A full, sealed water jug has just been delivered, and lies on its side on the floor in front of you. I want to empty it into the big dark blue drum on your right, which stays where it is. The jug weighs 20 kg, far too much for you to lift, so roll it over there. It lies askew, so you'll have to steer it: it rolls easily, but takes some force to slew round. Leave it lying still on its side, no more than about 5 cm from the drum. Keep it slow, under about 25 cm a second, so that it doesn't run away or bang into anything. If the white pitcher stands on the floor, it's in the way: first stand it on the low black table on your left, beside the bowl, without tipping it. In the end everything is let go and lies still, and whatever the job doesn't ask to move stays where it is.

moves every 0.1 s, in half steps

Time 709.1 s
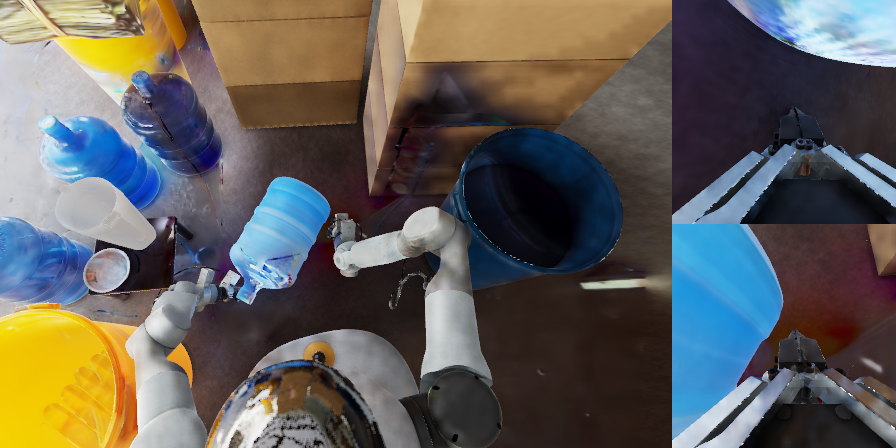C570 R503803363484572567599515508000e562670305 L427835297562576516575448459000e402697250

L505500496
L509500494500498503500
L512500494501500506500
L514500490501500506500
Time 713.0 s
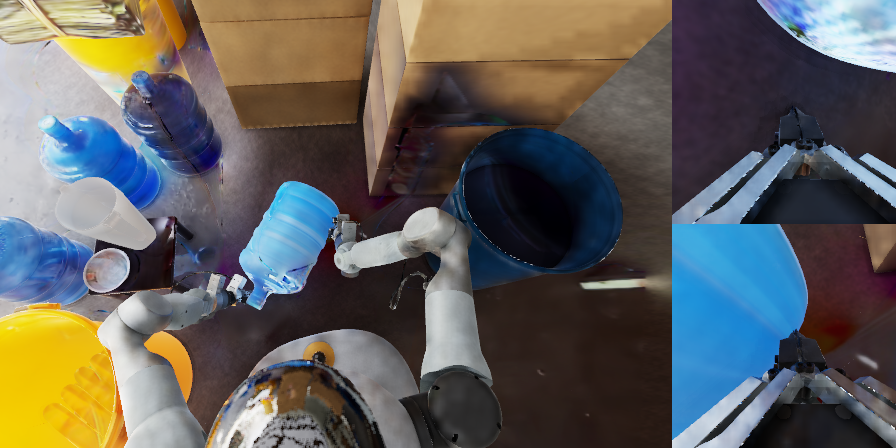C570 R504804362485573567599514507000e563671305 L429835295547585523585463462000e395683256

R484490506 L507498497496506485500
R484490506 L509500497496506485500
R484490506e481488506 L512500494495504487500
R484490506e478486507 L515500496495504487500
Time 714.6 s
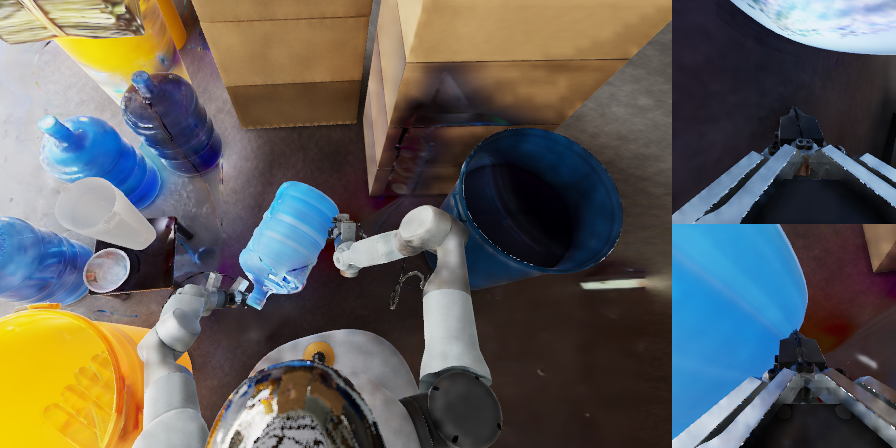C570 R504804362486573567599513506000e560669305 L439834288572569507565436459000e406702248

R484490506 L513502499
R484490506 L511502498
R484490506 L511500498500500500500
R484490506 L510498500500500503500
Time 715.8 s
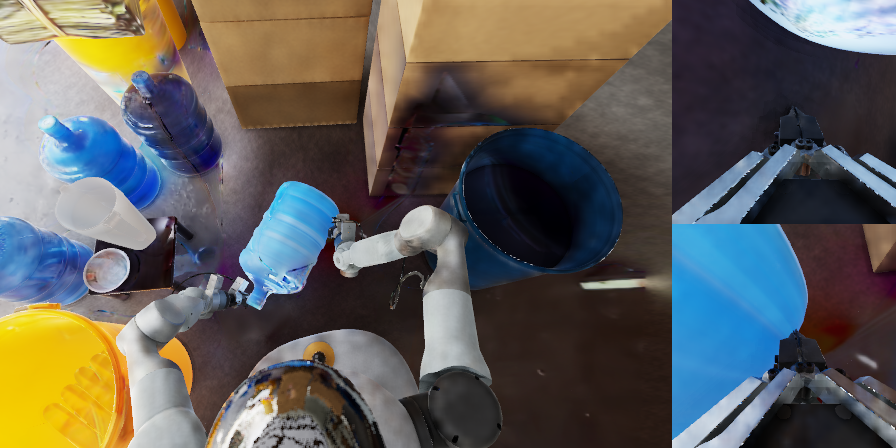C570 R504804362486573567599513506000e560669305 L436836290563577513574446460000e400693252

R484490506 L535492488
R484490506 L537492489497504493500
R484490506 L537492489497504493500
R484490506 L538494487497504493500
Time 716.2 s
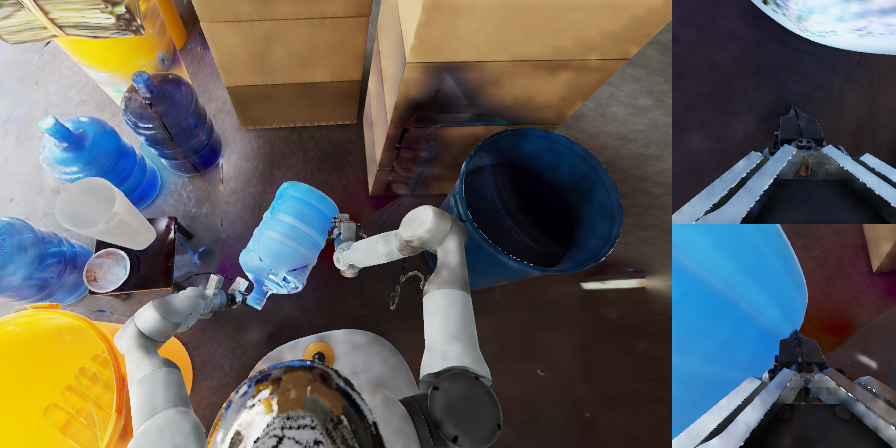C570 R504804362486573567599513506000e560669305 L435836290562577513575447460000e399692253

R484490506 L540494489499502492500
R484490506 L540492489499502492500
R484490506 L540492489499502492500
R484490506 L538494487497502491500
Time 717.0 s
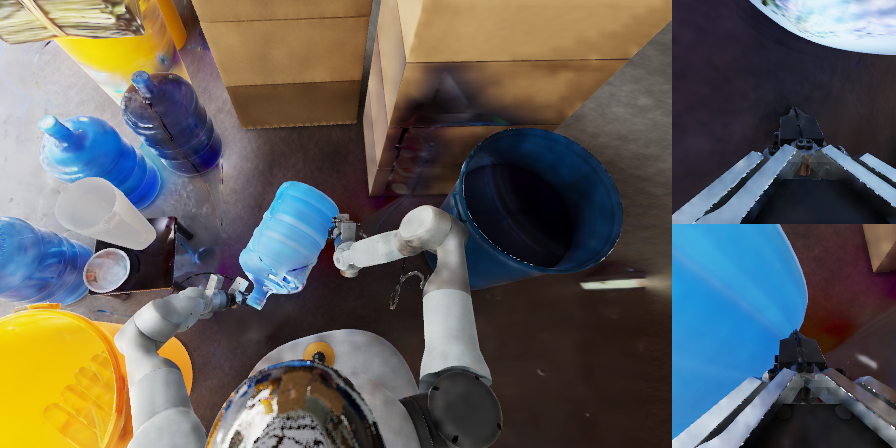C570 R504804362486573567599513506000e560669305 L435836290562577513575447460000e399692253

R484490506 L538494487497502493500
R484490506 L540494489499502492500
R484490506 L540494489499502492500
R484490506 L540494489497504491500
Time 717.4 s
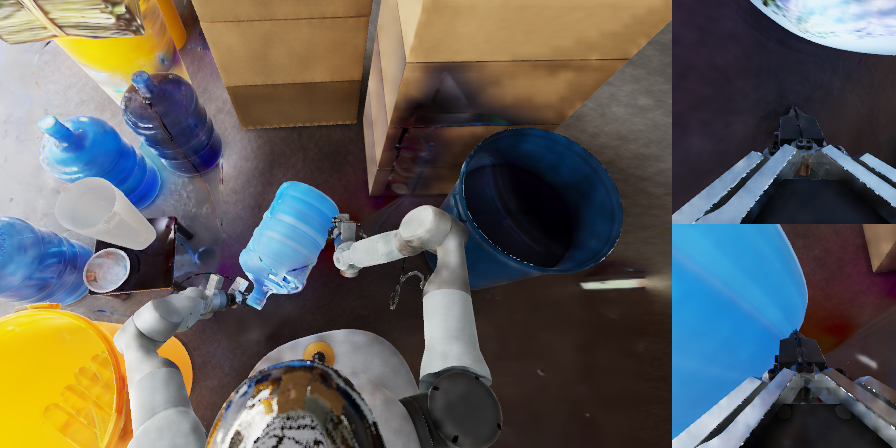C570 R504804362486573567599513506000e560669305 L435836290562578514575447460000e399691253

R484490506 L538492487496506485500
R484490506 L537492489494506481500
R484490506 L529496493495506479500
R484490506 L519500497495506479500
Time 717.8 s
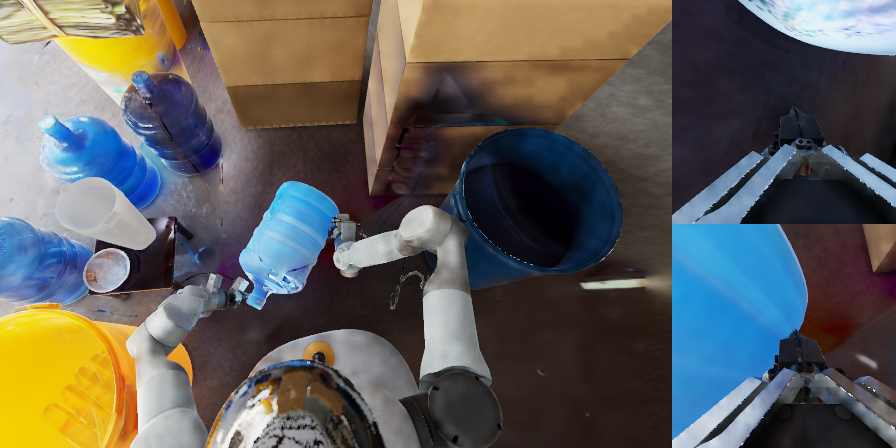C570 R504804362486573567599513506000e560669305 L438834288571570509567438460000e403698250

R484490506 L516504499498504489500
R484490506 L509510501
R484490506 L508504503
R484490506 L507500500
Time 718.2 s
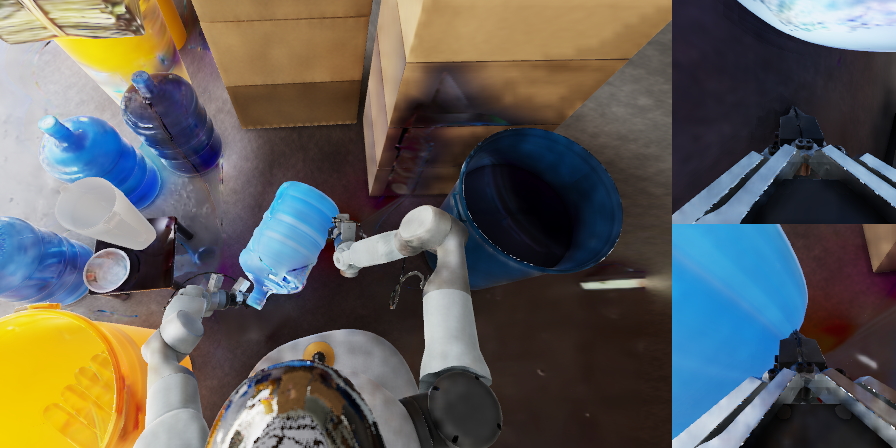C570 R504804362486573567599513506000e560669305 L440835288572569508565436459000e408704247

R484490506 L507500500
R484490506 L506500499500498503500
R484490506 L506500499501498506500e479472517
R484490506 L507500497501498506500
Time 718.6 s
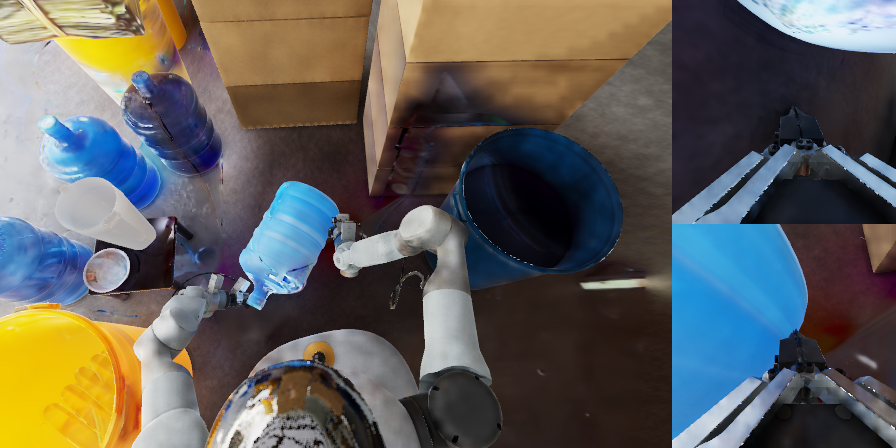C570 R504804362486573567599513506000e560669305 L439835289570571509568439459000e405700249

R482490505 L509500497499498504500
R482490505 L509500497499498504500
R482492505 L512500496501498506500
R482492505 L512500496501498506500
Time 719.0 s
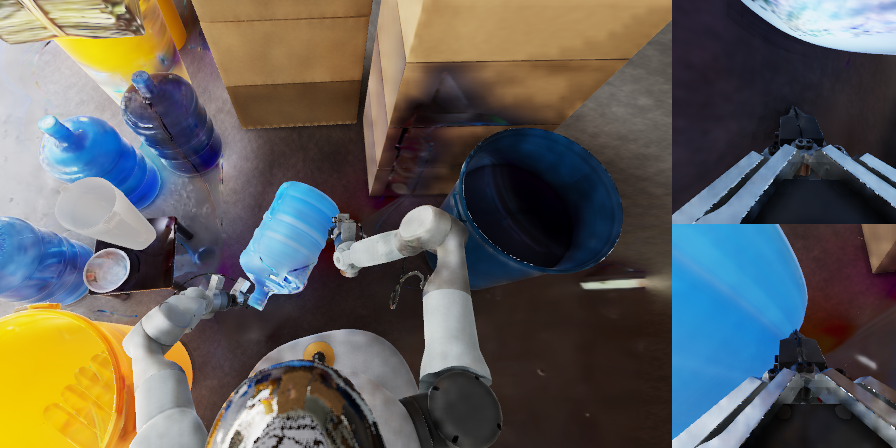C570 R504804362486573567599513506000e560669305 L438836289566574512571443460000e401695251

R482492505 L515500496501498506500
R481492503 L517500493
R481492503 L520500492
R481492503 L521500490
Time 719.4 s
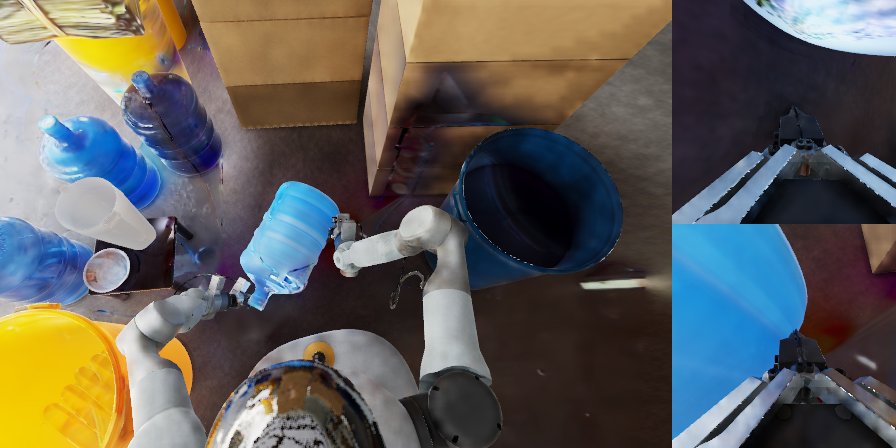C570 R504804362486573567599513506000e560669305 L437836289564576514574445460000e400693252

R481492503 L521500490
R481492503 L521500490
R481492503 L521500490
R482492502 L521500490
R481492503 L521500490
R481492503 L521500490
R481492503 L521500490
R481492503 L521500490
R481492503 L521500490
R481492503 L521500490
R481492503 L523496492495504489500
R481492503 L524492490494506484500
R482492502 L522494493494506481500
R481492503 L518498495495504479500
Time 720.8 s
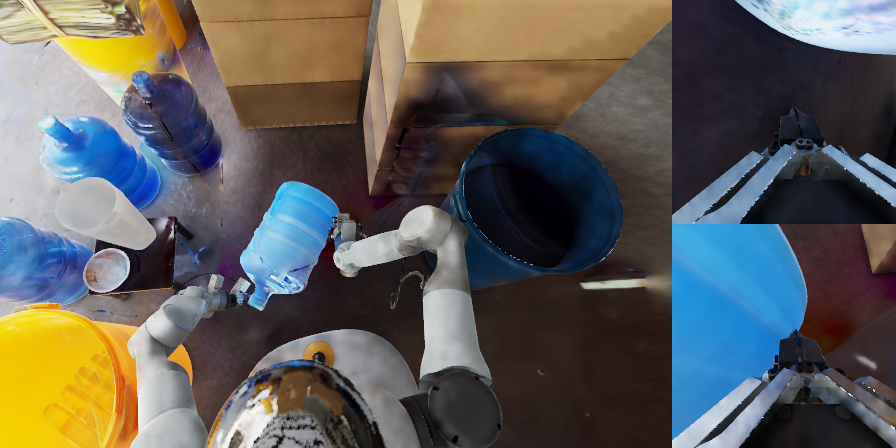C570 R504804362486573567599513506000e560669305 L440834288572569508566436460000e404699249

R481492503 L514504498498502489500
R481492503 L507510500
R481492503 L505504503
R482492502 L508502499
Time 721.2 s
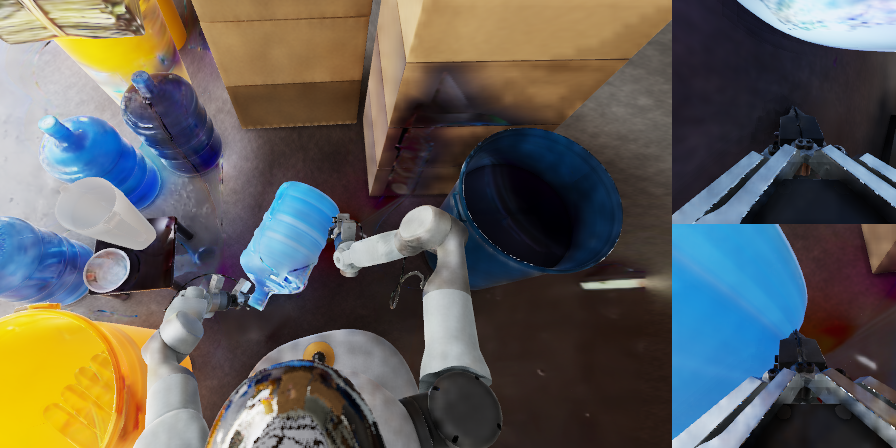C570 R504804362486573567599513506000e560669305 L442835287573567508564435460000e407704246

R482492502 L509502494502500501500
R481492503 L509502491500498503500
R481492503 L511504488499498504500
R482492502 L514504488501498506500
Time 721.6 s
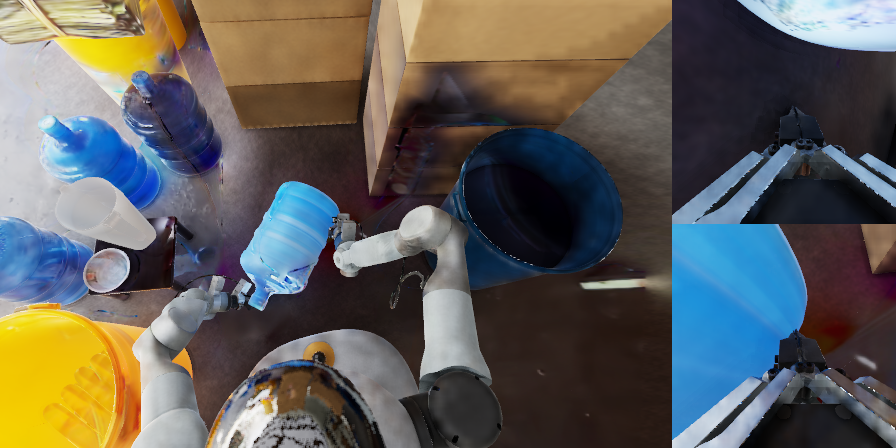C570 R504804362486573567599513506000e560669305 L441835288572569510567437460000e405701248

R482492502 L514504488500498507500
R482492502 L515504486497498508500
R480492501 L515504486497500508500
R480492501 L517504485500500507500
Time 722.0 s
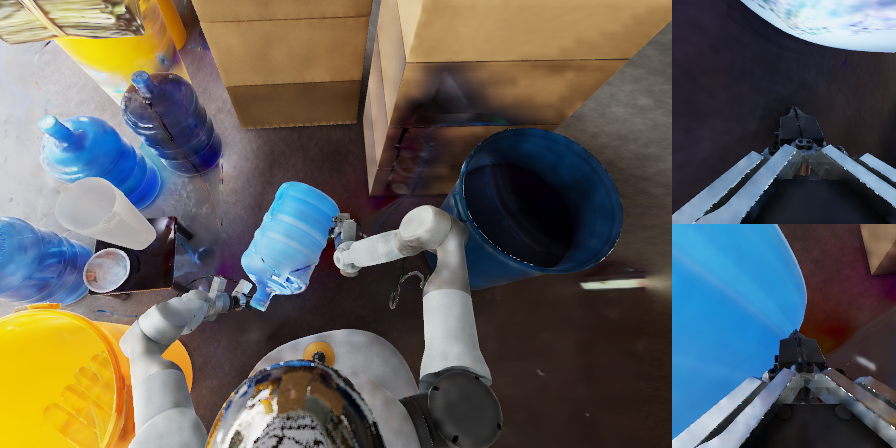C570 R505804363486573567599513506000e560669305 L440836288566574513572443461000e400694251

R480492501 L517504485500498507500
R480492501 L520504485498498506500
R478494500 L520504485498498506500
R478494500 L523504484498498506500
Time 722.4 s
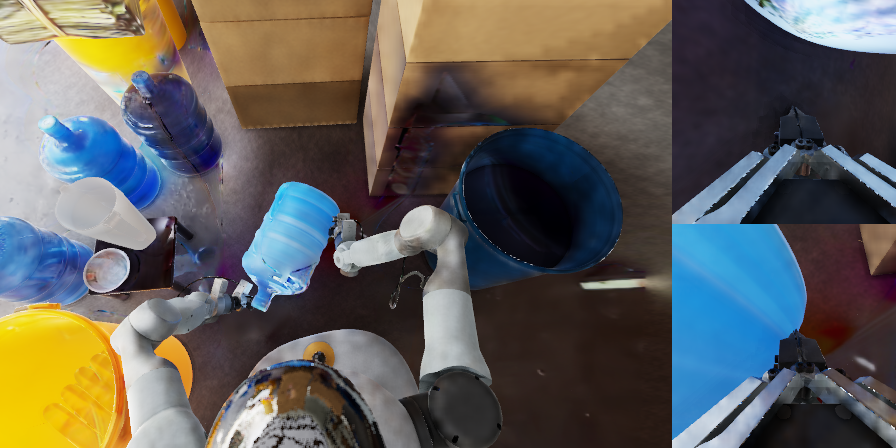C570 R505804363486573567599513506000e560669305 L439836288561577516576447462000e398690253

R478494500 L524504483499498509500
R480494498 L500500500500500500500
R480494498 L500500500500500500500
R480494498 L511504495
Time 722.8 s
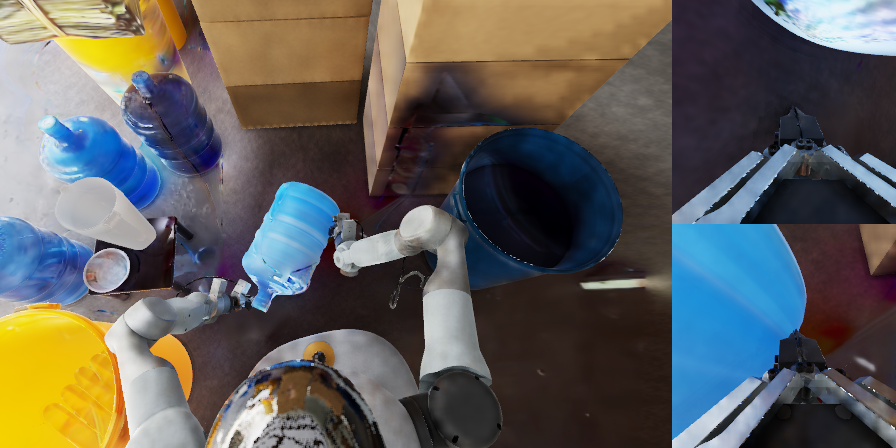C570 R505804363487573567599513506000e560669305 L438835289558579518578451462000e396688254

R480494498 L513502495
R480494498 L507502497
R480494498 L503502500
R480494498
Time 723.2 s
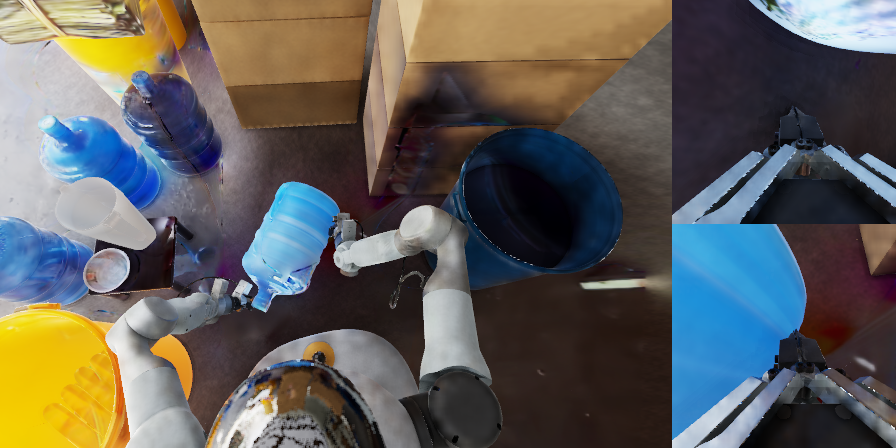C570 R505804363486573567599513506000e560669305 L438836289558579518578451462000e397688254

R480494498 L504502498
R480494498 L506500499
R480494498 L507498497497502493500
R480494498 L509496497496504488500
R480494498 L508496499496504485500
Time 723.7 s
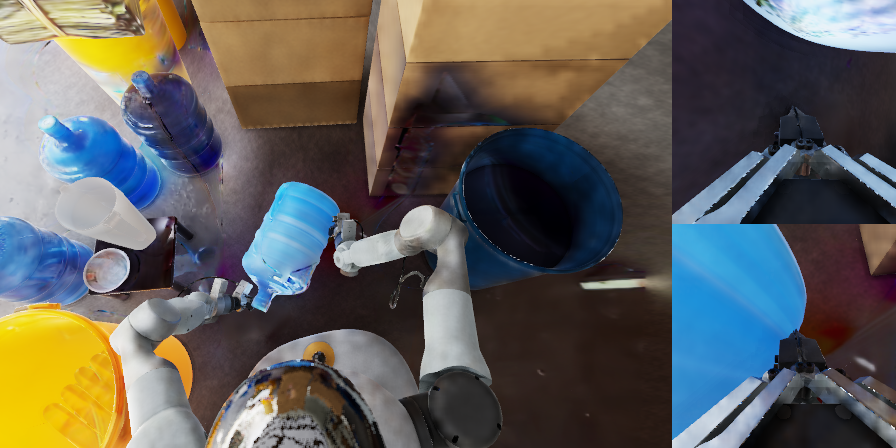C570 R505804363486573567599513506000e560669305 L440835287564576515574445462000e398691252

R480494498 L508498499496502485500
R480494498 L510500500498502486500
R480494498 L510502500498504486500
R480494498 L513502499498504486500
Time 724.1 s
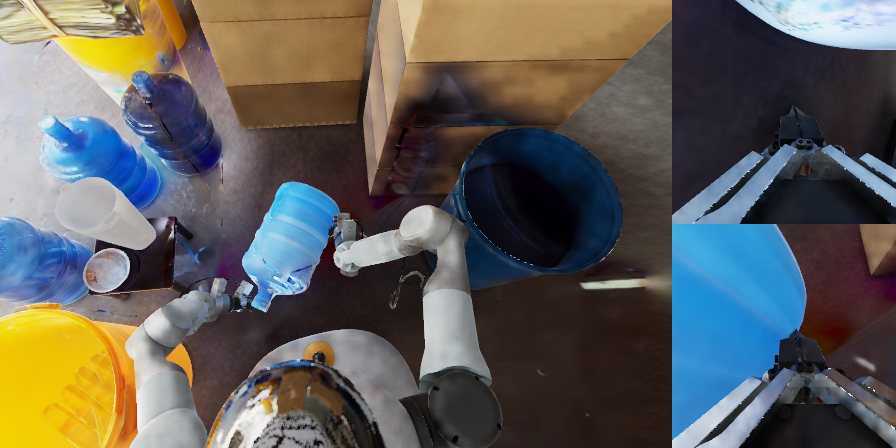C570 R505804363486573567599513506000e560669305 L443834286571569511567437462000e402698249

R480494498 L512502501498502489500
R480494498 L503502502499500494500
R480494498 L502504504
R480494498 L503504502
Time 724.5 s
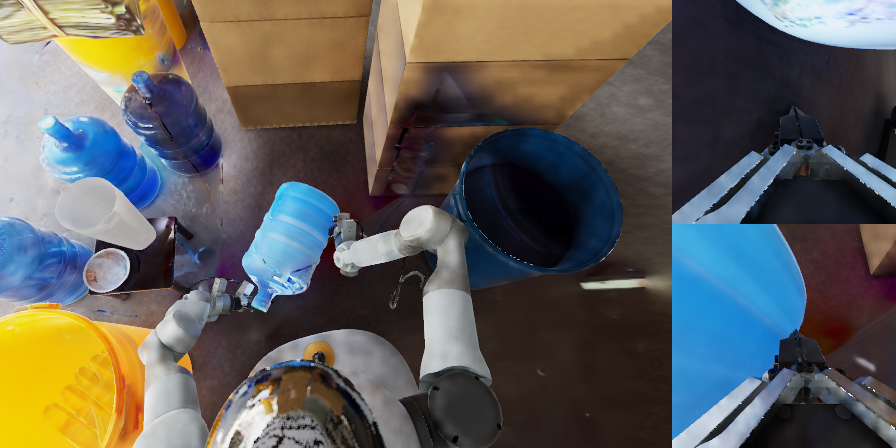C570 R505804363486573567599513506000e560669305 L445835286575566509564433462000e407703247

R480494498 L504504498
R478494500
R480494501 L497502498501500506500
R482494502 L497504498503498507500e480478511
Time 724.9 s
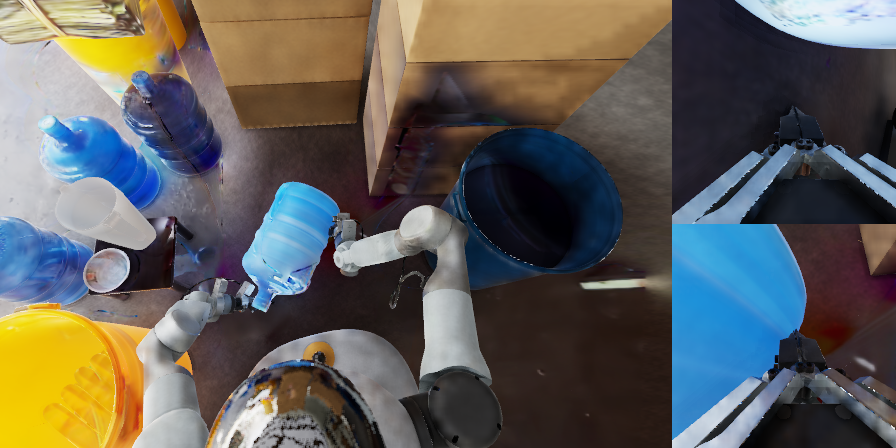C570 R505804363487573567599513506000e560669305 L446835285575566510564433462000e406702247

R482494502 L498504496501498508500
R482494505 L499504494500498507500
R482494505 L501504496499498509500
R484494506 L502504494500498510500
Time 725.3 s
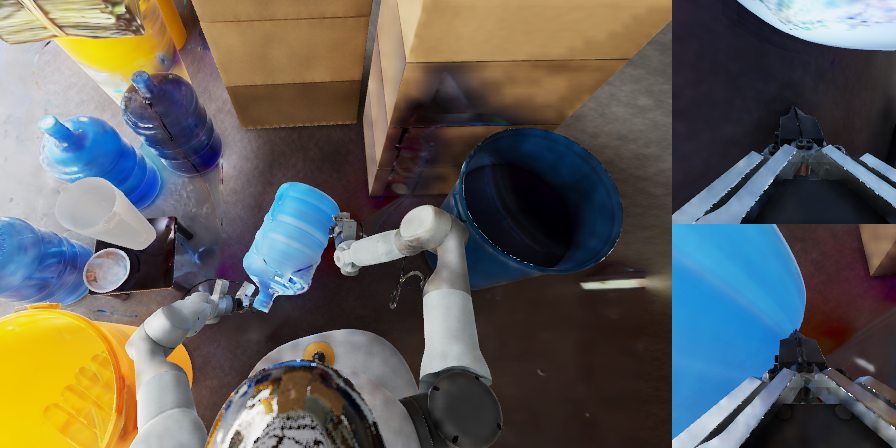C570 R505804364486573567599513506000e560669305 L445835286570570513569438463000e402697250

R484494506 L502504494500498510500
R483494507 L503504495501498508500
R484494509 L503504495500498507500
R484492509 L505504493499498509500
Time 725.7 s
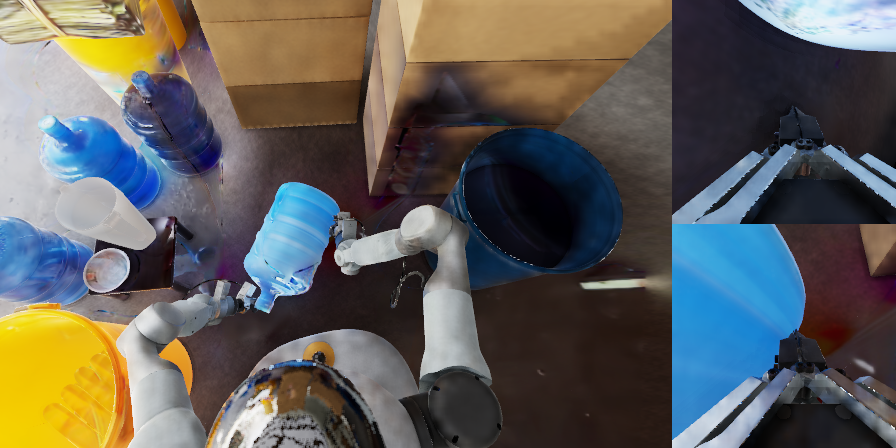C570 R505804364486573567599513506000e561669305 L445835286566573515573442463000e399693251

R484492509 L505504493500498507500
R484492509 L507504493501500506500
R484492509 L507504493
R485492507 L509504491
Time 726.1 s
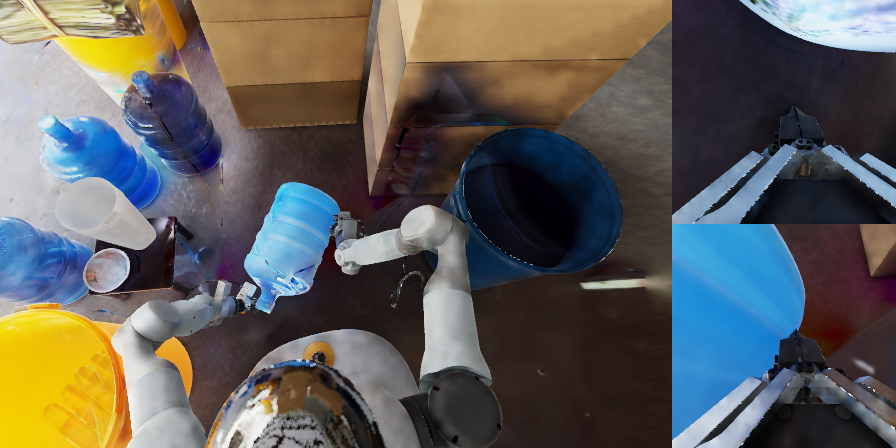C570 R505804364486573567599513506000e561669305 L444836286564575516575445464000e398691252

R484492506 L509504491
R484492506 L509504491
R484492506 L509504491
R484492506 L509504491
R484492506 L509504491
R484492506 L509504491
R484492506 L509504491
R484492506 L509504491
R484492506 L509504491
R484492506 L509504491
R484492506 L509504491
R484492506 L511498491496502495500
R484492506 L514494490495502489500
R484492506 L517494493496502485500
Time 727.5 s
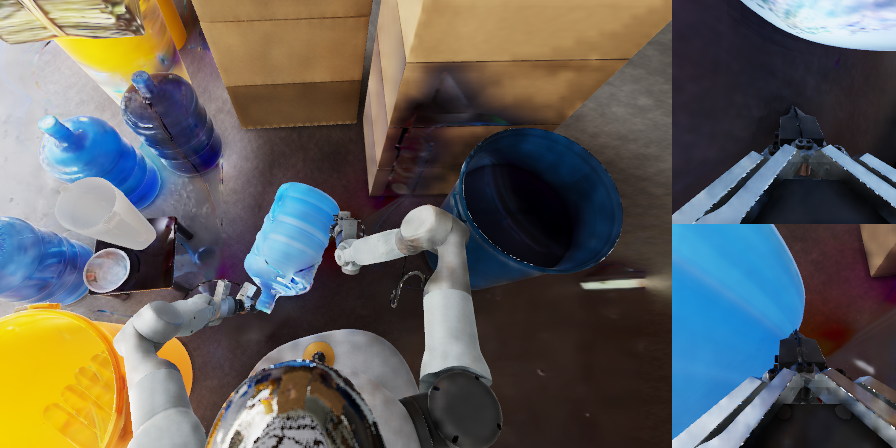C570 R505804364486573567599513506000e561669305 L445835285567573514572441464000e399693251

R484492506 L518496495497502483500
R484492506 L519500497499502484500
R484492506 L518502498498502486500
R484492506 L512502501499502492500
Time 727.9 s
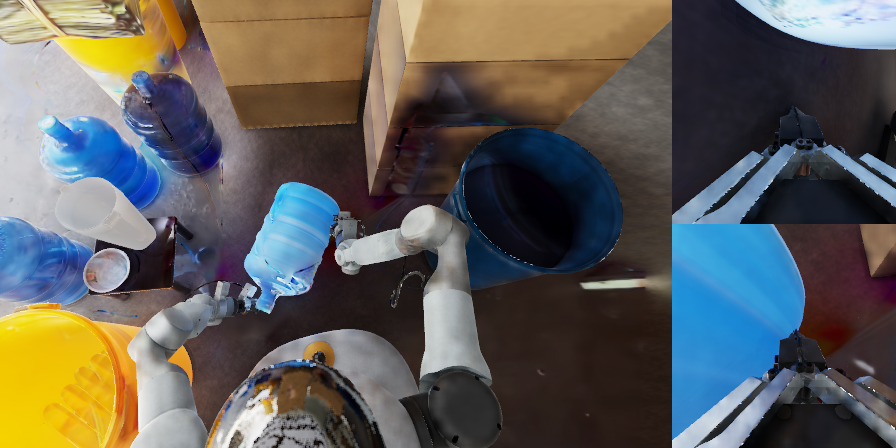C570 R505804364486573567599513506000e561669305 L449835284574566512565433465000e403699248

R484492506 L508504503
R484492506 L507504500
R484492506 L506502499
R485492507 L504502498
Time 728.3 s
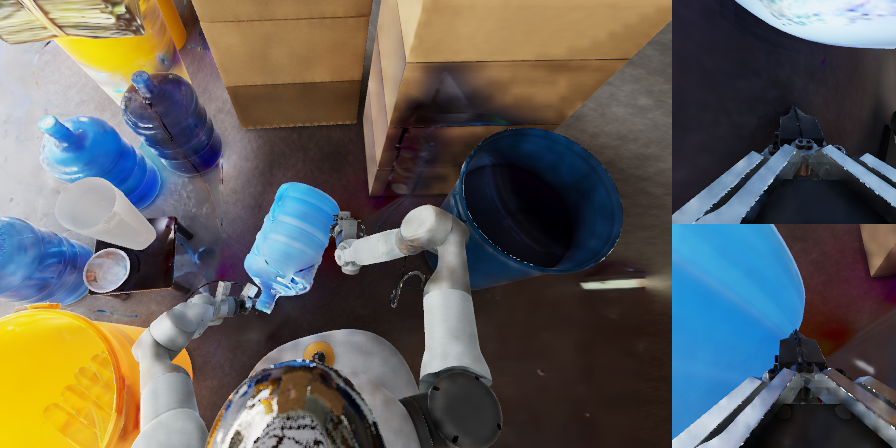C570 R505804364486573567599513506000e561669305 L449835284575565512565433464000e404701248

R485492507 L504502498500498503500
R485492507 L502504497
R484492509e491494503 L503504495501498506500
R484492509e491494503 L503504495500498507500
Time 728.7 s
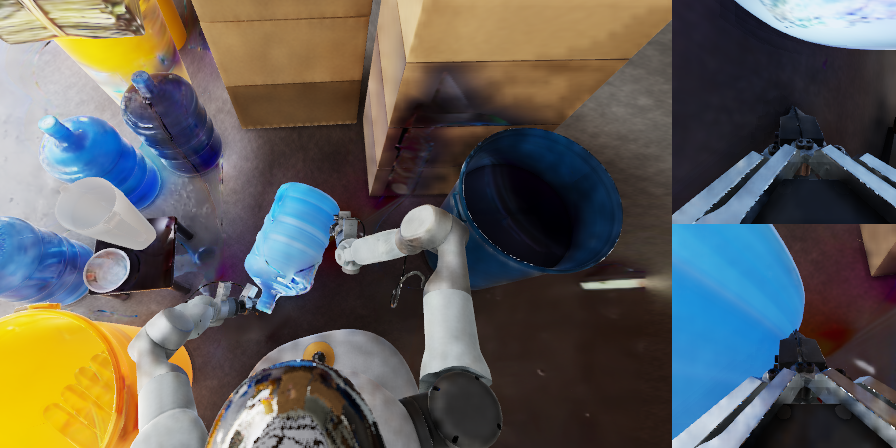C570 R505804364486573567599513506000e560669306 L449835285573567514567435465000e402699248

R484492509 L503504495499498509500
R484492509 L503504495500498510500
R484492509 L505504493501498508500
R484492509 L505504493500498507500
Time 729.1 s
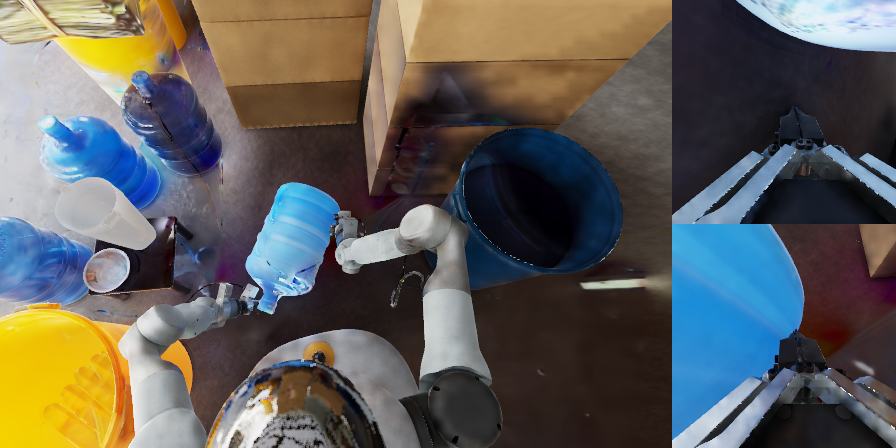C570 R506804365486573567599513506000e560668306 L449835285569571516571439466000e400694250

R484492509 L505504493499498509500
R484492509 L505504493499498509500
R485492507 L507504493500498510500
R485492507 L507504493500500507500
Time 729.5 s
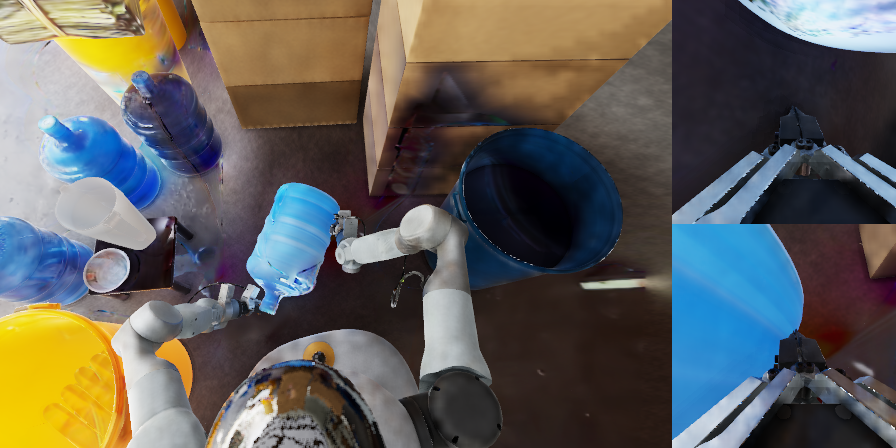C570 R506804365486573567599513506000e560668306 L448836285564574518575443467000e398691252

R484492506 L509504491499500504500
R484492506 L507504493
R484492506 L510504492
R484492506 L510504492
